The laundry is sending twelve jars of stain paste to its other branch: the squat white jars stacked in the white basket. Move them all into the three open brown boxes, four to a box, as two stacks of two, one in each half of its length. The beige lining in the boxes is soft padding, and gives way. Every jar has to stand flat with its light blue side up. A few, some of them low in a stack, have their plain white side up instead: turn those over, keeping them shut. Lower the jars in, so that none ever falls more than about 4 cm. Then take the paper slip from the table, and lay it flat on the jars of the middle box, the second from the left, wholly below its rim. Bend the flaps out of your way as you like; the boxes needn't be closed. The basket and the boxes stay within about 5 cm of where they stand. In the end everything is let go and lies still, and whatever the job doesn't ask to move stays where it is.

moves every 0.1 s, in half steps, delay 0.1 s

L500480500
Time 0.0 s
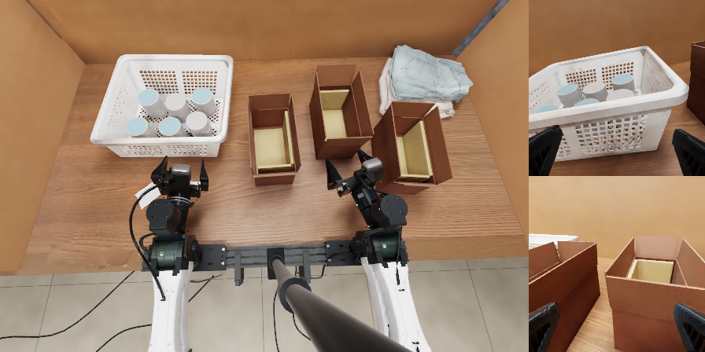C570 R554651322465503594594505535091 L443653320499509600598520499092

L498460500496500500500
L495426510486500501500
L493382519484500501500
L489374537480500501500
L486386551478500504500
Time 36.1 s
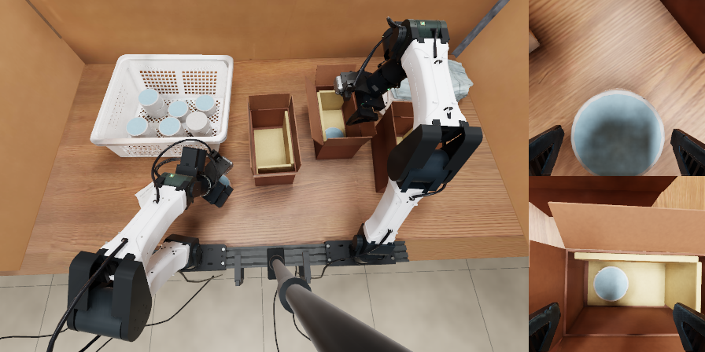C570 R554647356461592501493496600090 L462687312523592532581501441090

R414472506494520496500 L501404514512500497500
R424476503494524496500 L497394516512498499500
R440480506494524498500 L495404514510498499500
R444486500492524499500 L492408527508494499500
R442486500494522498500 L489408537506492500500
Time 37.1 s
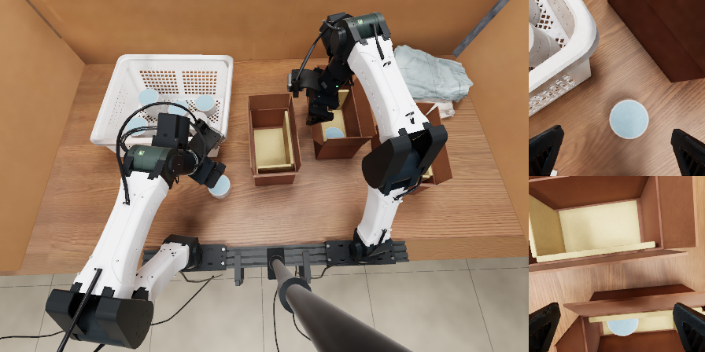C570 R529644353471596501506501600090 L460656319522590538583503445090

R425474487502524502500 L474434562500486500500
R416468480504526504500 L469444568500484500500
R414462476506528506500 L467452569500484500500
R418460472509528507500 L463468569498482500500
R422450469511530511500 L461480571498482500500
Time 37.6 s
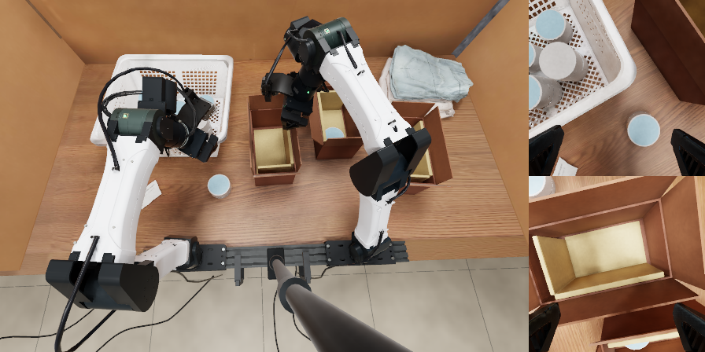C570 R512643348476597505516499599090 L455644333519590539588503452090

R425442463511530513500 L455492573498480500500
R431434457511530515500 L451500574498480500500
R433430453513530519500 L447500578500478500500
R433428453514530521500 L443500580502478500500
R438432446510530521500 L440496580502478500500
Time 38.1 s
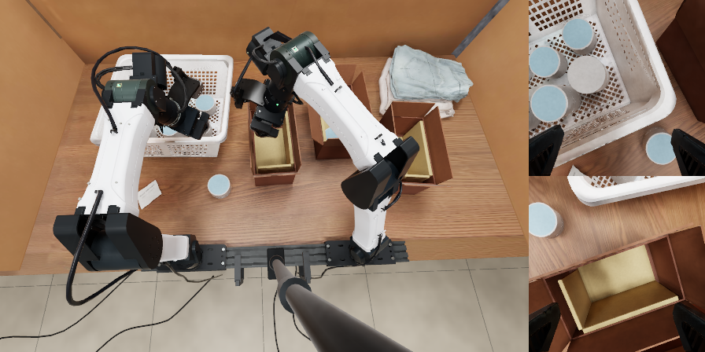C570 R497639341474596514527494596090 L448645345516591539591502460090

R440442442506528522500 L437496579502478502500
R440452442504528522500 L435496579504478502500
R442458440501528520500 L433498577504478502500
R443466438499528520500 L427500573502478502500
R443470438497528520500 L425500571502478502500
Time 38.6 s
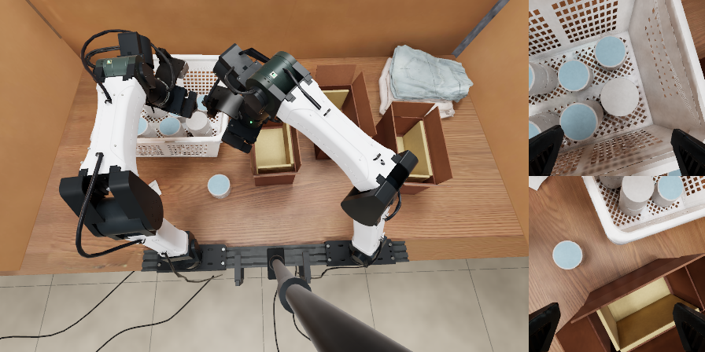C570 R483633330469593521538492592090 L438646360512590543595502469090

R450488447495526518500 L421502568502478502500
R455502459495526516500 L420502564502478502500
R464526468493522511500 L416504560500478502500
R468538474492518507500 L416506558500478502500
R470548476492516505500 L414508554500478502500
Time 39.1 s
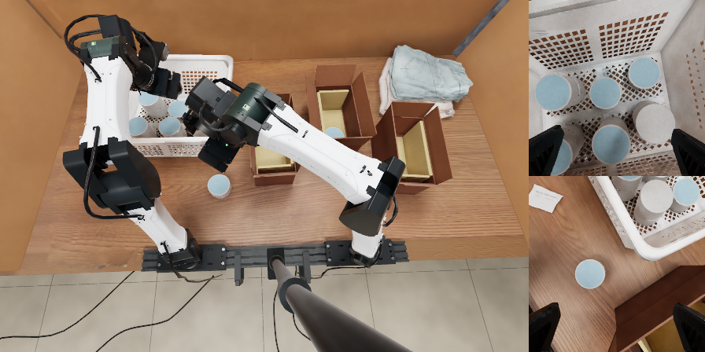C570 R472639321466591523548495588090 L425646373507588546598503480090

R468556476492514505500 L411508550500478502500
R470566472492514503500 L409514545500476502500
R472572470492514501500 L407520541500476502500
R478574469490512499500 L408530533500478502500
R480572471490512499500 L416536528500480502500
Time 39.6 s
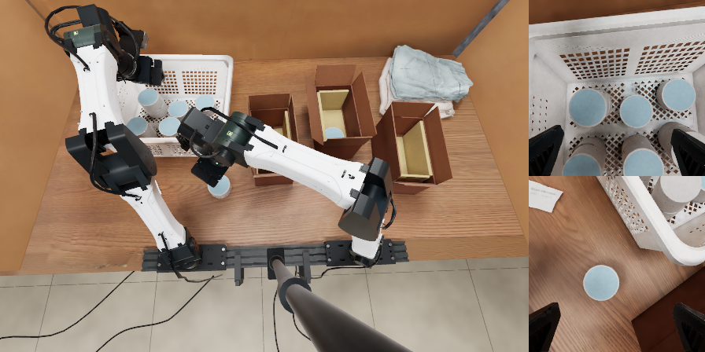C570 R465653316467592524553497585090 L408647384502587549600503491090

R486558479492510499500 L431532521500482502500
R491550483494510498500 L445530516500486504500
R491542487494508500500 L457528513500488504500
R491538489494508500500 L461530509500488502500
R493536488494506500500 L462540503496488500500
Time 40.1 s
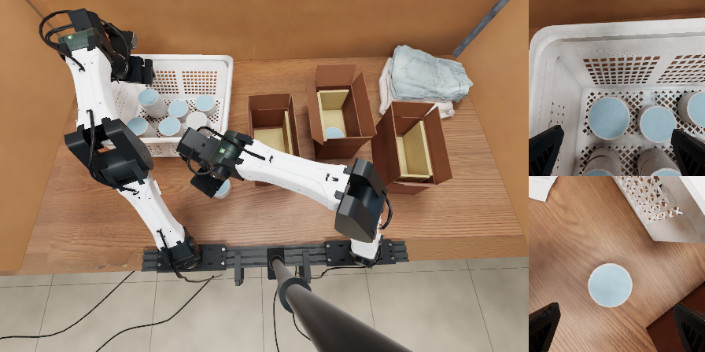C570 R464663313470593523556498583090 L401650388498585553600505496090

R493530490496506500500 L466548496492488499500
R493524490496504502500 L470550494490490499500
R493522492 L474552494490490499500
R496522494496504500500 L477554494490490499500
R496522494496504500500 L477556492490490499500
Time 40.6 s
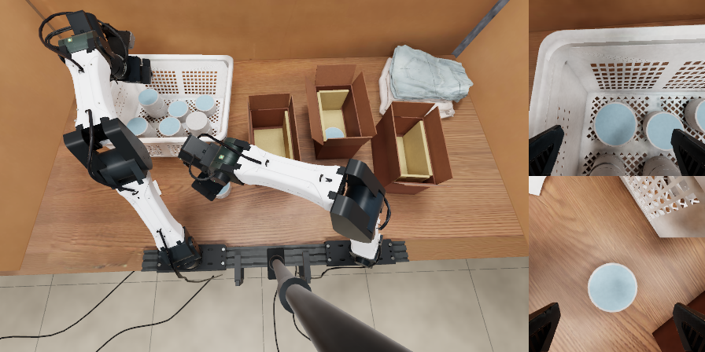C570 R464667312470593523556497583090 L399652389497584554600505497090

R494522494 L477552490490492499500
R495518492 L477542490490492499500
R495514492494502502500 L477534490492492499500
R494508494494502502500 L477530492492492501500
R494506494 L479530491492492501500
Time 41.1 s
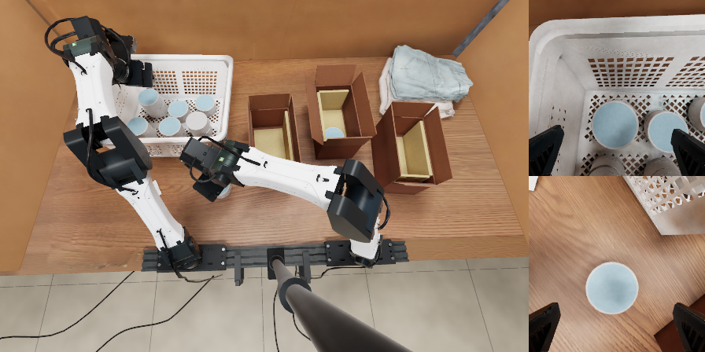C570 R464669312471593523557497582090 L399655388497585553600505498090

R494506494 L479530491492492501500
R494504494496502502500 L479530491492492499500
R494506494 L479530491492492499500
R494506494494502502500 L479530491492492499500
R496506494494502502500 L479530491492492499500
R494504494 L479530491492492499500
R494506494 L483528493494494500500
R494506494 L490520495494496500500
R494506494 L496510496
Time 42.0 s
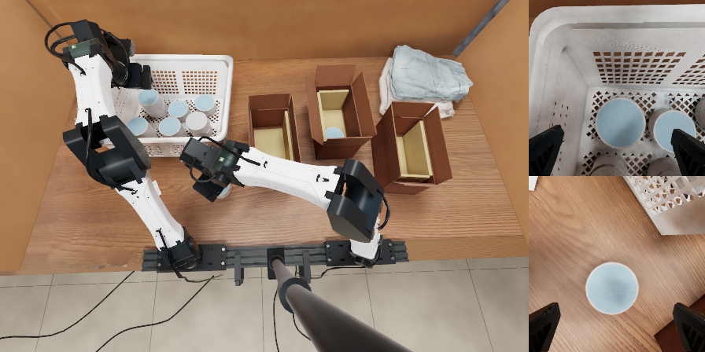C570 R464669312471593523557497582090 L397658388496586551600505500090

R494506494 L498504500
R494506494
R496504494
R496500494
R496500496
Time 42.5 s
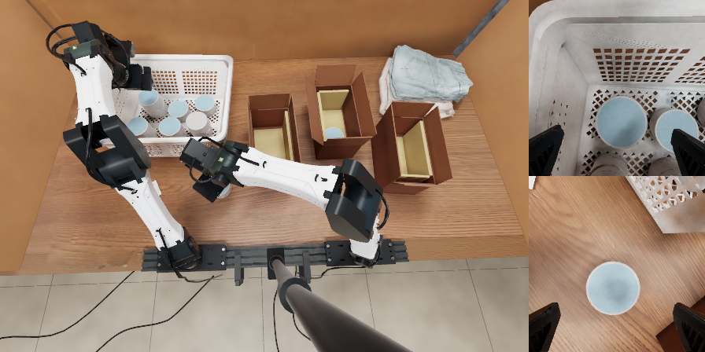C570 R464670312471593522557498582090 L397659387496587550600505500090

R496498496
R496498498 L498496502
R496498498 L500494502
R496498498 L500494502
R496498498 L500494502
R494520498 L500514500498500498500
R490540499 L502536500494500498500
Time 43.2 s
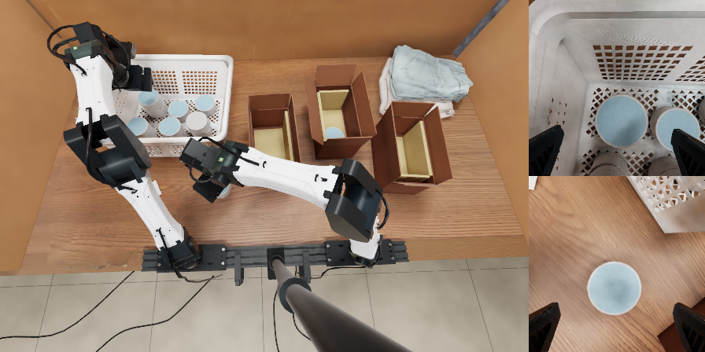C570 R463670312469593523558499582090 L397660387496587549600505501090

R498562496 L502558498490500497500
R504570494 L504568496488500495500
R506560494 L505570492486500495500
R504540494 L506554494490500495500
R504530494 L504544496492500497500
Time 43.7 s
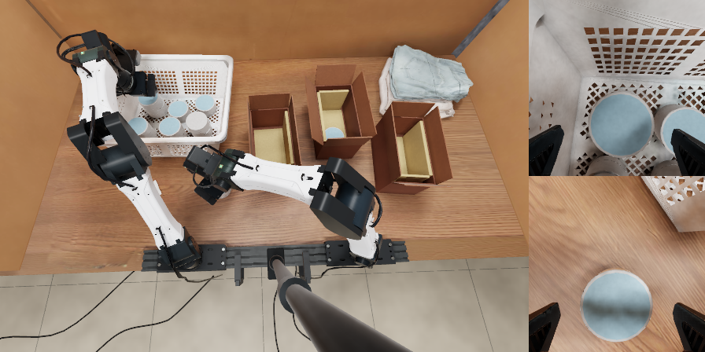C570 R462681313470593522558499582090 L396668387497590544600503501090

R502526494 L504538496494500496500
R504528494 L504538496494500496500
R506528494 L506538496494500496500
R506526494 L506536494494500496500
R504518494 L506532494494500498500
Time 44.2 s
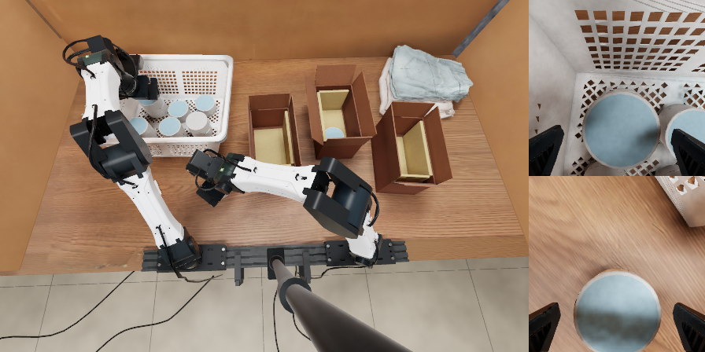C570 R462685312469593522558500582090 L396673387498591542600501501090

R504518494 L506530494494500498500
R502518494 L504532496494500496500
R504518494 L506530496494502496500
R504514494 L506524496
R504510494 L506514498
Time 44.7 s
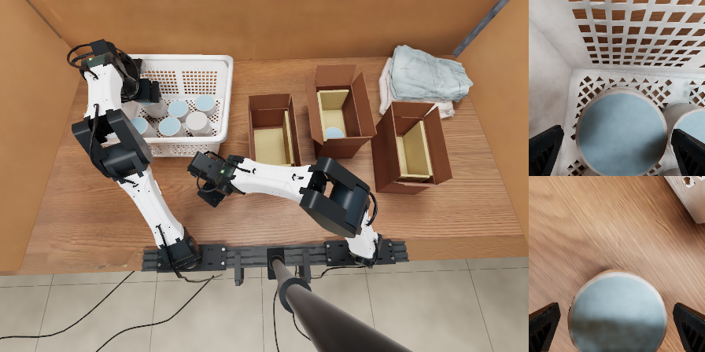C570 R462688312470593522558500582090 L396677386499592539600500501090

R502506494 L506506498
R502506494 L506506498
R504506494 L506506498
R504506494 L504506498
R504506494 L506506498
R502504494 L504506498
R502504494 L504506498
R502502496 L504506498
R502502496 L504506498
R502502496 L506506498
R502502496 L504506498
R502502496 L504506498
L504506498
L504506498
L504506498
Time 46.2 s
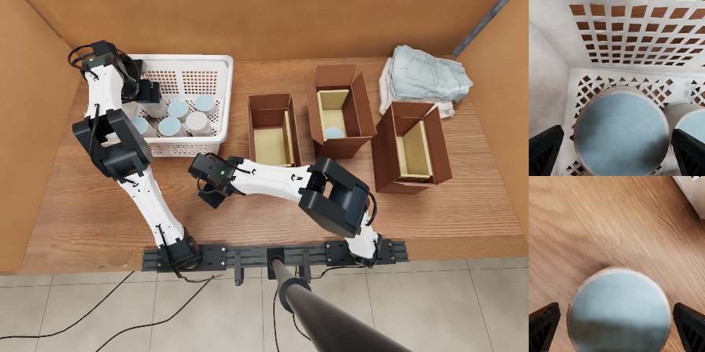C570 R463689312470593522558500582090 L396677386499592539600500501090

L504506498
L504506498
R492484505502500504460 L504506498
R484468507505500510460 L504506498
R484442505505500512460 L504506498
R484416505507500514460 L504506498
R494390498507500514460 L504506498
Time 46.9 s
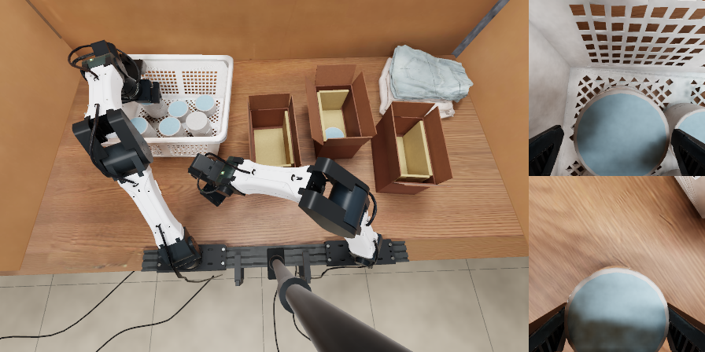C570 R463689311471593521558499582072 L396677386499592539600500501090

R500362496507500518490 L504506498
R496342496510500523490 L504504498
R496336496512502523490 L504504500
R494360498510502521490
R490388503509502519490
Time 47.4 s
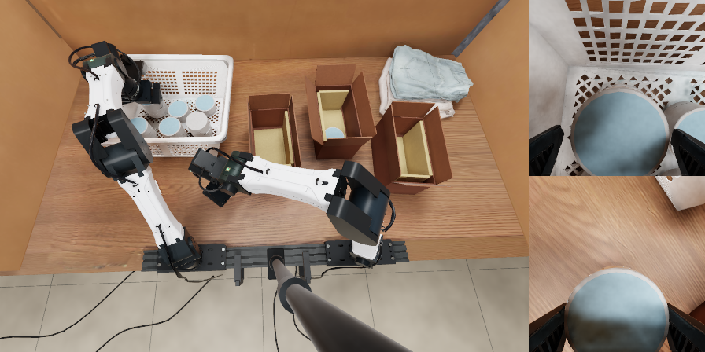C570 R468675308472594520557500582072 L397678386500592538600500501090

R489416509509502517490
R489430509509500515490
R491450509507500512490
R494464506505500508490
R496472506504500506490
R500480504504500504490
R502486504502500502490
R504492502502500500490
R504496502
R506500502502500498490
